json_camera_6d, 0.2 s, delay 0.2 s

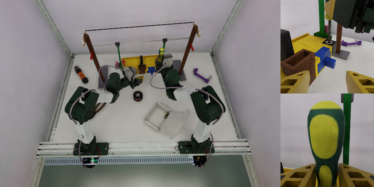R 123 -216 934, -23 -90 36, 97 -19 14, 24. L 0 -118 959, 83 -46 31, 55 72 -42, 43. Camera 950, -1 -50 -87
{"right": {"position": [0.123, -0.216, 0.934], "rotation": [0.055, -0.385, -0.921, 0.971, -0.194, 0.139], "gripper": 0.024}, "left": {"position": [0.000, -0.118, 0.959], "rotation": [0.027, -0.519, -0.854, 0.554, 0.719, -0.419], "gripper": 0.043}}

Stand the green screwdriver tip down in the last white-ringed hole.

{"right": {"position": [0.124, -0.203, 0.960], "rotation": [0.047, -0.387, -0.921, 0.973, -0.189, 0.129], "gripper": 0.000}, "left": {"position": [0.000, -0.118, 0.959], "rotation": [0.028, -0.520, -0.854, 0.555, 0.719, -0.419], "gripper": 0.044}}
